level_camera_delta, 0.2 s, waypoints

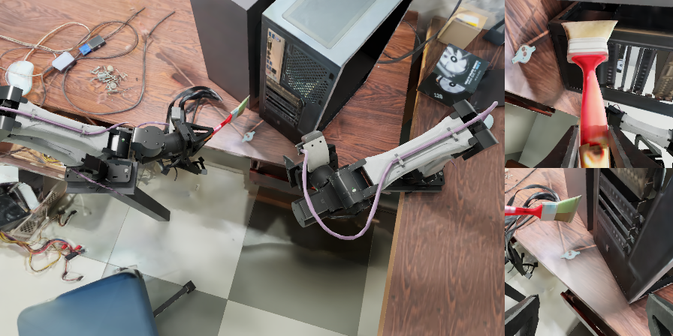R 115 757 281, -38 51 77, 90 0 44, 74. L -126 821 362, 83 34 44, 25 -94 24, 19. Camera 979, -1 95 30, 100 1 0

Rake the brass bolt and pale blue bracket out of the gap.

R500500500500500500501 L500498501501500500481
